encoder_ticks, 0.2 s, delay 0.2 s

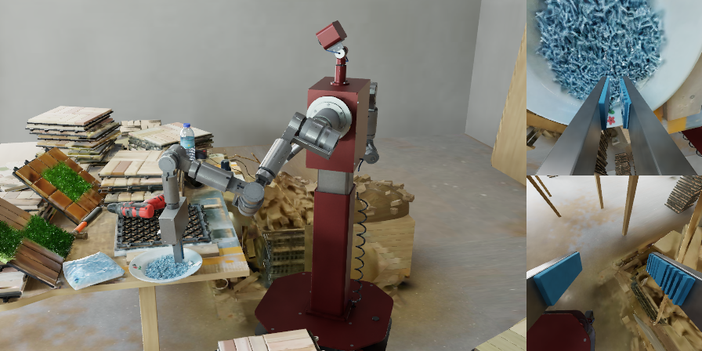R joints 92 -75 63 103 -11 -59 -143, 392 -378 -54, 72 -1 -70, -2 -100 -2, 74. L joints -112 -39 84 -82 -50 113 -3, 306 674 53, -3 -6 -100, 21 -98 5, 11. Torso joints 83. Base. Camera -432 2032 868, 31 -89 -34, -94 -33 0
3100,1189,2760,3218,1925,1377,419,74,779,1608,3007,1110,1475,3337,2014,11,83,0,0,2048

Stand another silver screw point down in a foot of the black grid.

3100,1189,2760,3218,1925,1377,419,74,782,1604,3010,1116,1479,3328,2017,10,83,0,0,2048
